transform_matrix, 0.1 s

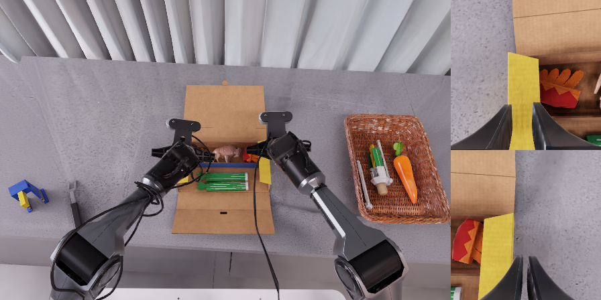R 427 -143 106, 52 -5 -85, 1 -100 7, 3. L 417 109 89, 53 12 -84, 0 -99 -14, 15. Camera -3 -10 854, 49 0 -87, 1 -100 0
right matrix: 0.856 0.007 0.516 0.427 0.040 -0.998 -0.053 -0.143 0.515 0.066 -0.855 0.106; gripper: 0.003
left matrix: 0.848 -0.005 0.529 0.417 -0.079 -0.990 0.117 0.109 0.524 -0.141 -0.840 0.089; gripper: 0.015

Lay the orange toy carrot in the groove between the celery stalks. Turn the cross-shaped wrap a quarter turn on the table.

right matrix: 0.869 0.024 0.493 0.421 0.063 -0.996 -0.062 -0.196 0.490 0.085 -0.868 0.113; gripper: 0.002
left matrix: 0.800 0.005 0.600 0.407 -0.136 -0.973 0.189 0.109 0.585 -0.232 -0.777 0.094; gripper: 0.031
